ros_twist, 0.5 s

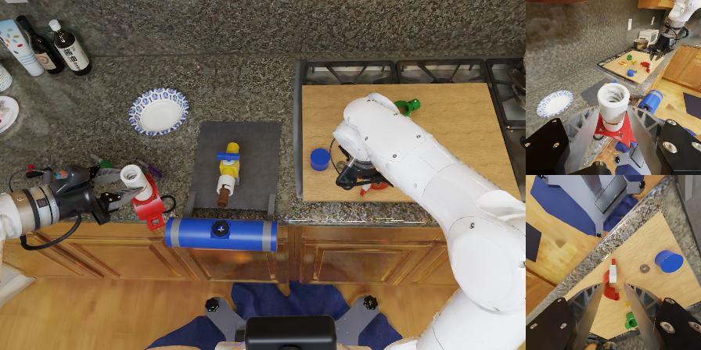R 455 -195 172, 19 -18 -97, 71 71 0, 30. L 394 323 292, 55 -65 -52, -78 -63 -3, 43. Camera -12 0 1031, 49 6 -87, 0 -100 -7

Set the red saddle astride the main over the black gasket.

right_twist: {linear: {x: -0.001, y: -0.001, z: -0.001}, angular: {x: 0.00, y: 0.00, z: 0.00}}
right_gripper: {position: 0.030}
left_twist: {linear: {x: -0.043, y: -0.099, z: -0.048}, angular: {x: -0.03, y: 0.02, z: -0.49}}
left_gripper: {position: 0.000}
